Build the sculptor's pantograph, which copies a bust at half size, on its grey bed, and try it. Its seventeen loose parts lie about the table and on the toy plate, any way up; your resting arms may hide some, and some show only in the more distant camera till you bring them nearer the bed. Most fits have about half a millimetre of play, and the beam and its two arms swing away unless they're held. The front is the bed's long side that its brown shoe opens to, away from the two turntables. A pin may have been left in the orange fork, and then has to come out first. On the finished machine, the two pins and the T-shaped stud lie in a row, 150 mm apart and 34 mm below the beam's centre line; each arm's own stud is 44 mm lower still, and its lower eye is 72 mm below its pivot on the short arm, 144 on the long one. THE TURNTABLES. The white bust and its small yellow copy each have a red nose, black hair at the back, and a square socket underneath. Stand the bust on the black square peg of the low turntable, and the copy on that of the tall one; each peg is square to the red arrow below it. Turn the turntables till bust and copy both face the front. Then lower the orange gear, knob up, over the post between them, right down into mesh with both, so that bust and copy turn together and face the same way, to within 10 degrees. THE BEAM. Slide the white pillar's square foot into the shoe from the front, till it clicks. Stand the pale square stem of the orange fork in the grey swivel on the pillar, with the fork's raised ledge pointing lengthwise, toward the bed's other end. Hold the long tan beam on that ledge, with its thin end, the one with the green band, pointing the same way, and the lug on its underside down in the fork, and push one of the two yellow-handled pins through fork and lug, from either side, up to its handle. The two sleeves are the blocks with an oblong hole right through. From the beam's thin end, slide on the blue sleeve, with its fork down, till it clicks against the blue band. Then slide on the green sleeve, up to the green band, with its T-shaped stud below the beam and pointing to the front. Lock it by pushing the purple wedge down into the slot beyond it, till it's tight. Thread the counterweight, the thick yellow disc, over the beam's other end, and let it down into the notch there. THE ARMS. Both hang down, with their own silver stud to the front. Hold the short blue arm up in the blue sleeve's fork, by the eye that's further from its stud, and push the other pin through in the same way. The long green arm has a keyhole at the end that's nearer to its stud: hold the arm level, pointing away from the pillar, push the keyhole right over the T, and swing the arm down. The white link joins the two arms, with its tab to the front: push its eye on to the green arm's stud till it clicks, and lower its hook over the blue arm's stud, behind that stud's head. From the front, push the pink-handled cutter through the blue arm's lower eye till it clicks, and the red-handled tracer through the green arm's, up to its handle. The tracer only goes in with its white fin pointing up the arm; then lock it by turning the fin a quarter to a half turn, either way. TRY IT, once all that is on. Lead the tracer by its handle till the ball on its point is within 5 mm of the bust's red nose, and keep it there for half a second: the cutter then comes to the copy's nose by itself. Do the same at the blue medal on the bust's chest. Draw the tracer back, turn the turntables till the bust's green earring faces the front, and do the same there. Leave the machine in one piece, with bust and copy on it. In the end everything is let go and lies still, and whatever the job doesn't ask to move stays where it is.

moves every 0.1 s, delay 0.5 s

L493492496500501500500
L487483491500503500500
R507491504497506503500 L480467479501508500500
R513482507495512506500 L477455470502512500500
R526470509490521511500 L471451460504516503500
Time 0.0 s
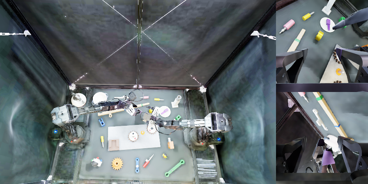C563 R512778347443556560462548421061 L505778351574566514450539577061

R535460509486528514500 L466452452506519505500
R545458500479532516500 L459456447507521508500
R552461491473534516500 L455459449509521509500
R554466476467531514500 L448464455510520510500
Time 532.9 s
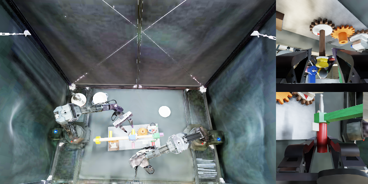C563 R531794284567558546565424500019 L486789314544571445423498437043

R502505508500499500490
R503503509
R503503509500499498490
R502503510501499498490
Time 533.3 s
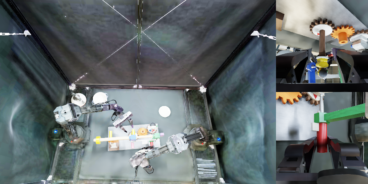C563 R529800285562562548570428503019 L486789314544571445423498437043

R502503511
R503503510500499498490
R503502508
R503502506
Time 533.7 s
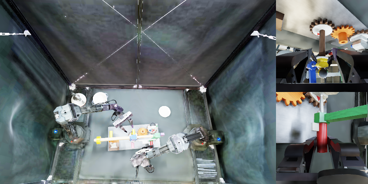C563 R529800286560563549570429505019 L486789314544571445423498437043

R503502505
R502502505
R502502505
R503502504
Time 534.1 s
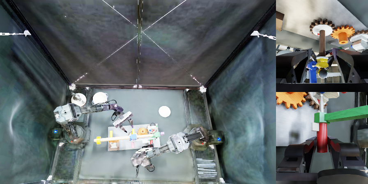C563 R530801288559562551569428506019 L486789314543571445423498437043

R501503503
R500503501501500499490
R500503502
R500503502
R501503502
R501504502
R501504502
R501504501
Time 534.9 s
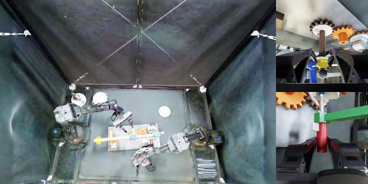C563 R529801289559562552570428507019 L486789314543571445423498437043

R502504502
R501504502
R502504502
R501503502
R501503502
R501504501
R501504501
R502504502
R501504502
R502504501
R501504501
R502504501
R501504501
R502504500
R502504501
R501504501
R501504501
R502504501
R502504501
R503503502
R504501503500501499490
R504501504
R505502505
R504502504
R504502504
R503501504
R503501504
R502500504
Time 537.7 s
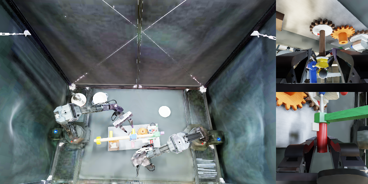C563 R530801289559562552569428506019 L486789314543571445423498437043

R502499503
R502499503
R501500504
R500500501500501501490
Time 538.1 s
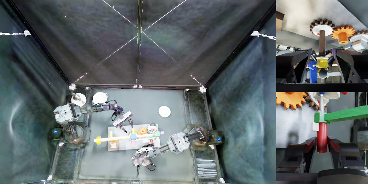C563 R530801289559562552569428507019 L486789314543571445423498437043

R498499499500500501490
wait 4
R502500502
R504500504
R505500505
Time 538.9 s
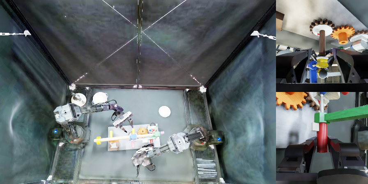C563 R530801289559562552569428507019 L486789314543571445423498437043

R504499504
R503499502
R502499502
R502500503
R502499502
R502500502
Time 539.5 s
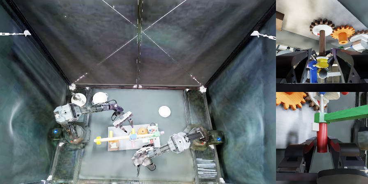C563 R531801290559562552569428507019 L486789314543571445423498437043

R502500502
R502500502
R501499502
R502500503
R502499503
R501499502
R502500502
R502500502
R502500502
R501499502
R502500502
R501499502
R502500502
R502499502
R502500503
R502500502
R502500502
R502500502
R502500502
R502500502
R501499502
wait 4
R498502494501503499490 L502505496500497500500
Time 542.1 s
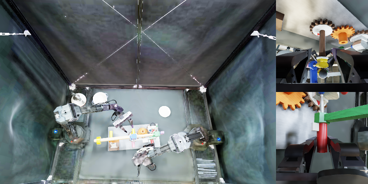C563 R531801290559562552569428507019 L486789314543571445423498437043

R497504486501505499490 L505509491500495500500
R498504482501506497490 L505512488500492500500
R501504480501507495490 L504513486499490501500
R505503482501506493490 L503512488499489501500
R508503483500504492490 L502510489500489501500
R506501487500501495490 L503507491500489500500
R503500489 L503506491500489500500
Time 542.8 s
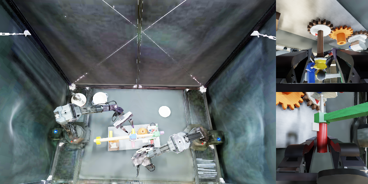C563 R530801288561562550570429503019 L487791313547571447426499433043

R501501492 L503507491500489500500
R500502493 L503507492500490500500
R500503494 L503505494500492500500
R500504494 L502504494499495500500
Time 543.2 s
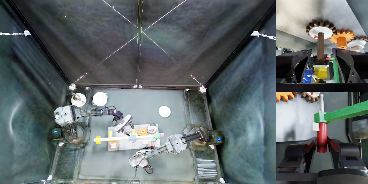C563 R532800284568557545565424497019 L489795309552572454435498424043

R500504495 L501506495499496500500
R500504494 L502507495500497500500
R501503495 L501509494500498501500
R501503497 L499508495
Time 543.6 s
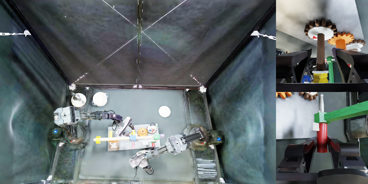C563 R532799283569557545565424497019 L491798307558572461445499416043

R500502498 L498506496
R500503498 L496506498500500502460
R500503499 L497505498500501501460
R501502499 L497505497500501501471
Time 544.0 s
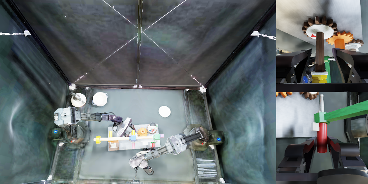C563 R532799282569557546565424498019 L494799306561571465451499413043

R501502499 L497504500500500501484
R501502499 L497505500500500501484
R501503499 L497504501500500501484
R501502499 L497504500
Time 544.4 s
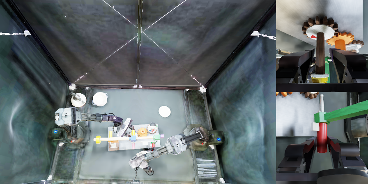C563 R532799282569557546565424498019 L494799305561571465451499413023

R501502499 L497504500
R501502499 L497504501
R500502499 L497504500
R501502499 L497504501
R501502499 L498504501
R501502499 L497504501
R501502499 L497504501
R501502499 L497504501
R501502499 L497504501
R501502499 L498504501
R500502499 L498504501
R500502500 L497505501
R500502499 L497504501
L497504500
L498504501
L497504500
L497504500
L497504500
L497504501
L497505501
L497504500
L497504500
L497505500
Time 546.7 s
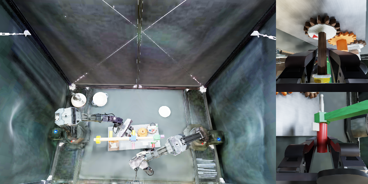C563 R532800282569556546564423498019 L494799305561571464450499413017

L497504500
L497504500500506501490
L497504500500512501490
L498503501501517501490
L498502501501519501490
L498502501501520501490
L498501501500520500490
L499500502500520500490
L499500502501520500490
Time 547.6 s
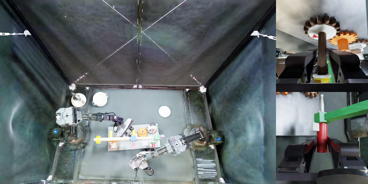C563 R532800281569556546564423498019 L494799305557571458441499419017

L499501502501520500490
L499501501500520500490
L498501502500520501490
L498501502501520501490
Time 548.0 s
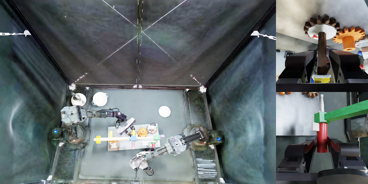C563 R532800281569556546564423498019 L493799304545571445423499436017

L498501502501520500490
L498501502501520500490
L499499503500520500490
L498500502500520500490
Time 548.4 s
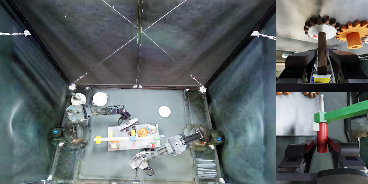C563 R532800281569556546564423498019 L493799304530570435410499457017

L499500502501520500490
L499500503501520500490
L499499503501520500490
L498500502501520500490
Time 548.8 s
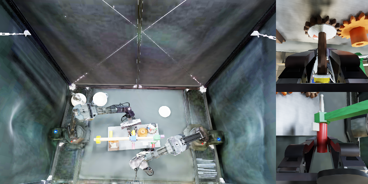C563 R532800281569556546564423498019 L493799304513570430402498481017

L498499503501519500490
L499499503501519500490
L499499503501520499490
L499499503501520499490
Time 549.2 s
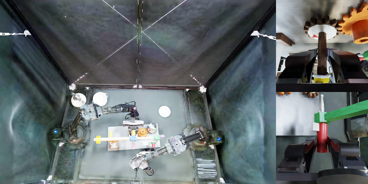C563 R532800281569556546564423498019 L492799304497570428400498502017

L499499503501520499490
L499498504501520499490
L499498503501517499490
L500498503501514499490
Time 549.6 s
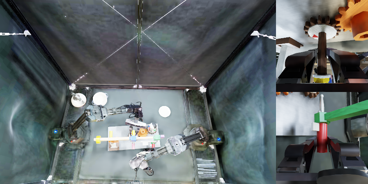C563 R532800281569556546564423498019 L492799304478569431404498529017

L500498503501509499490
L500499503501504499490
L501498503
L501499503
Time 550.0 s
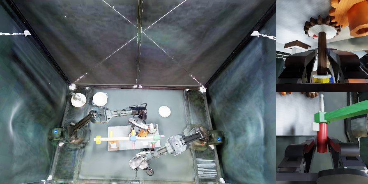C563 R532800281569556546564423498019 L492799305463569438413498550017

L501499503
L501498504
L501498503
L501498503
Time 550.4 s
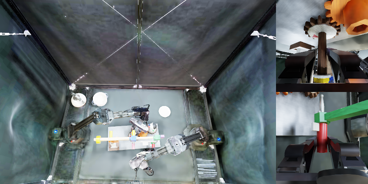C563 R532800281569556546564423498019 L492799305459569441417498556017

L501499503
L501499503
L501498503
L501498503
L501498503
L501498503
L501498503
L501498503
L501498503
L501498502
L500499503
L501499503
L501499503
L501498503
L500499503
L501498503
L501498503
L501499503501500499528
L500499503501500500528
L501498503501500500522
L500497501
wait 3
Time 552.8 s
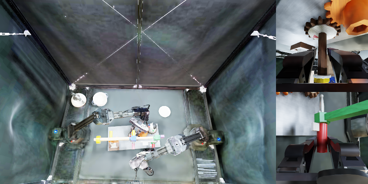C563 R532800281569556546564423498019 L492799305458570442417498556030

L503494504499494500500
L505491507499487500500
R501495503499499500490 L506488510500483499500
R503490505 L503484511500481499500
R504485507499499499490 L501483510500481499500
R504481508 L500483508499480499500
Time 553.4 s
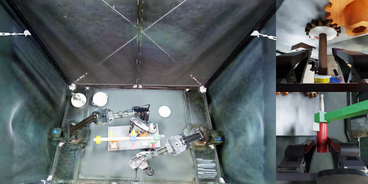C563 R532800281569556546564423498019 L492799306458570442417498556043

R504482511500498499490 L499485508499480499500
R505484515500497498490 L498485507500481499500
R504488514500497498490 L498480511502484497500
R502490511500498499490 L498476514504488495500
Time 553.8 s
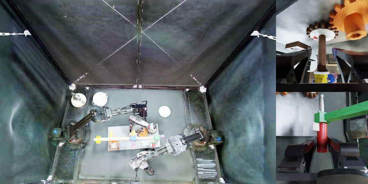C563 R533799282569555547563422499019 L494798309470570436408497539043

R501492509500498500490 L497460525510491490500
R502493509 L495449533516494487500
R501494508 L487438532521496485500
R499494506 L480432528523497484500
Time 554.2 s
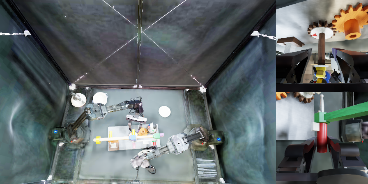C563 R535795285569553549561420501019 L494794313486571431402498518043

R498494503499500502490 L468433512525501484500
R498494502 L459438501526503486500
R499495502 L447448494525504488500
R499494502 L439459490524504490500
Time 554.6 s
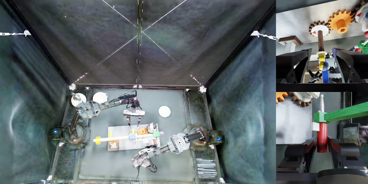C563 R536794287569552551559419502019 L493778323504583444401511509043

R499494502 L433473503522499493500
R498494502 L431483516520494495500
R499494502 L431495528516488497500
R499494502 L431502535514483498500
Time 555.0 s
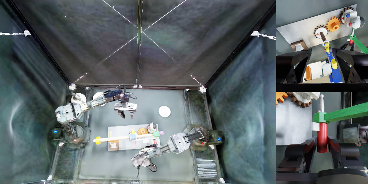C563 R536794288569552551559419503019 L480754327520594471405525516043

R498494502 L433509535512480499500
R499495502 L437513532510480500500
R499495502 L446517525508482502500
R499494502 L454518520506484503500
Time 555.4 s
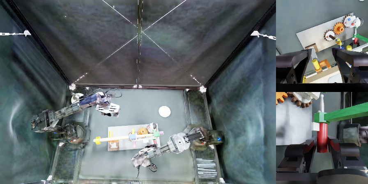C563 R536794288569552551559419503019 L456744330530595496406530519043

R499495502 L467516514504488503500
R499495502 L475515511502491502500
R499495502 L488512507501495502500
R499494501 L495510504500498503500
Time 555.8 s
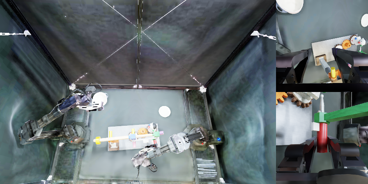C563 R536794288569552551559419503019 L433744341531593517405532500043

R499494502 L500510502499500503500
R499495502 L502510502498500503500
R499495502 L502509502498500503500
R499495502 L502508502
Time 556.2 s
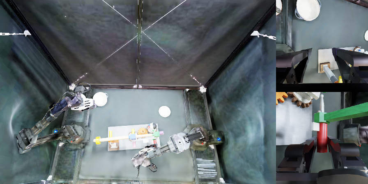C563 R536794288568552551559419503019 L423746344529592525406533490043

R499494502 L502508502499500503500
R499495502 L502509501499501503500
R499494502 L502508501499501503500
R499494502 L502509502498501503500
R499494502 L502509502498500503500
R499494502 L502509502
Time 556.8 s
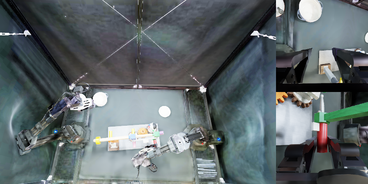C563 R536794288568552551559419503019 L422746344529592526406532490043

R499494502 L502509501
R499494502 L502509502
R499494502 L502509502499501503500
R499494502 L502508502
R499495502 L502508502
R499496502 L502509502498500503500
R500497502 L502509502
R499496502 L502509502
R499496501 L502509502
R499496502 L502509502
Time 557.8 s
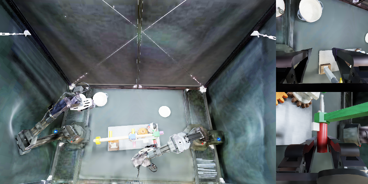C563 R535794288568552551560420503019 L422746344529592526406532490043

R500496502 L502508501
R499497502 L502508501
R499497501 L502508502
R499499497500500501490 L502509502
R499502493501501500490 L503509502
R499506493502502500490 L503509502
R499511494502503499490 L502509502
R499516495502502498490 L502508502
R498516496502502498490 L502508502
R498516498 L503509501
R498516499 L503509502498501502500
R497517500 L502509502
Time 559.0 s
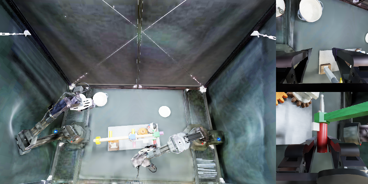C563 R535795287569552550560420500019 L422746344529592526406532490043

R497517500 L502508502
R498512501 L502509502499500503500
R499507500 L501509502499500503500
R499504500501501500521 L502509502499500503500
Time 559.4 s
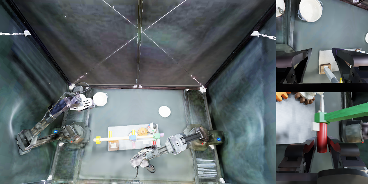C563 R535800286571550550558419498019 L422746344529592526406532490043

R499504500501501500521 L502509502498501503500
R499504500501501500516 L502509502498501503500
R499504500 L502509502498501503500
R500504500 L502509502499501503500
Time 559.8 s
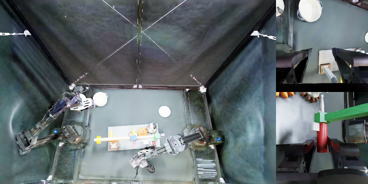C563 R534803286571550550559419498019 L422746344529592526406532490043

R500504500 L502509502499501503500
R499504500 L502509502499500503500
R499503496500500504500 L502509502498500503500
R497503491499500509500 L502509502498500503500
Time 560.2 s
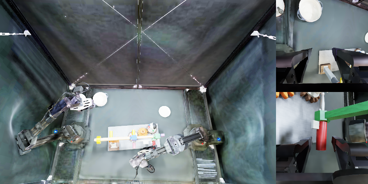C563 R534803286571550550559419498038 L422746344529592526406532490043

R497501487499499512500 L503509501498501503500
R498498484499499514500 L502509501498500503500
R499497483499499514500 L502509501498500503500
R499497483498498514500 L503509502498501502500
R499497484498499514500 L502508501
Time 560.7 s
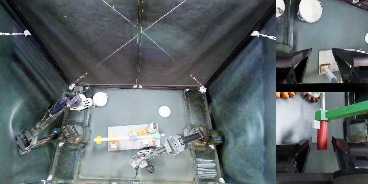C563 R534804286570551550561421497038 L422746344529592526406532490043

R499496484498499514500 L502509502499501503500
R500494483497498514500 L501509502499500503500
R502490480496497513500 L502509502499500503500
R509480472492495513500 L502509502498500503500
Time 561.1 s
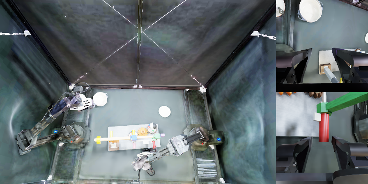C563 R532804281559563550574433497038 L422746344529592526406532490043

R516470465488494513500 L502509502498501503500
R525458465483492515500 L502509502498501503500
R533451468481492516500 L503509502499501503500
R540446479480494517500 L502509502
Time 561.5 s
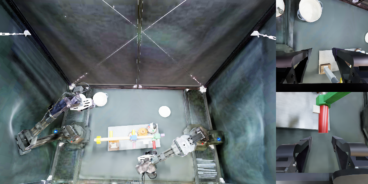C563 R532802276547573550584446500038 L422746344529592526406532490043

R545446489480496517500 L502509502498500503500
R547449501479498518500 L502508502
R548451508478500519500 L502509502
R544456513477502520500 L502508502
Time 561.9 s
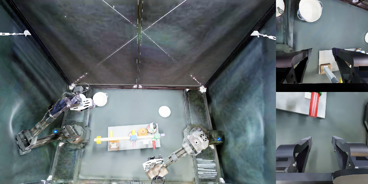C563 R539788265529588539591463516038 L422746344529592526406532490043

R541459514476503521500 L503509501
R534468513478503519500 L502509502
R527474512481504517500 L503509502
R518484508485504512500 L502508502
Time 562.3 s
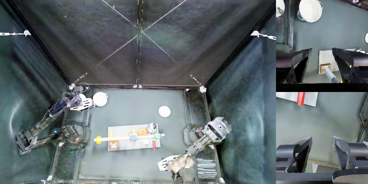C563 R555768264506599516596490526038 L422746344529592526406532490043

R512491505489504509500 L502508501
R504498501494503504500 L502509502
R499503498 L503508502
R496505496 L503508502
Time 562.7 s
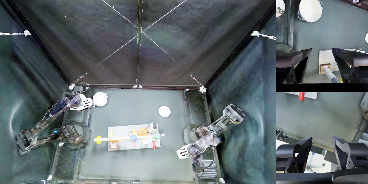C563 R569752270479597488595523523038 L422746344529592526406532490043

R495507496500502497500 L503508502
R495506495500502497500 L502509502
R495506496500501497500 L503508502
R495506496500501497500 L502507501
